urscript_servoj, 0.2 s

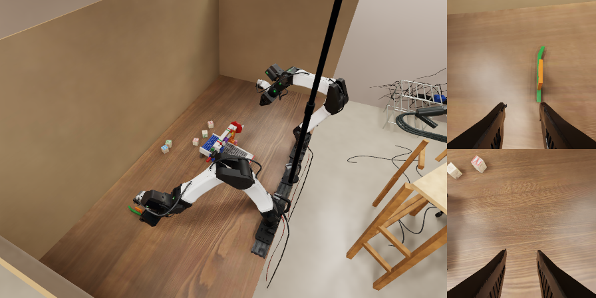R joints -18 63 57 -54 -5 -8, 263 -321 201, 50 -7 -86, -16 -99 -1, 34. L joints 30 118 73 -1 14 24, 475 482 79, 72 14 -68, 7 -99 -13, 36. Camera -65 832 1046, 31 -62 -72, -90 -44 0
servoj([-0.3201, 1.0976, 0.9926, -0.9411, -0.0877, -0.1394]) # right
rq_move(159) # right
servoj([0.5306, 2.0531, 1.2755, -0.0167, 0.2431, 0.4212]) # left
rq_move(154) # left

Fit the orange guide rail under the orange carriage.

servoj([0.5211, 2.1209, 1.2875, -0.0456, 0.3537, 0.4221]) # left
rq_move(151) # left
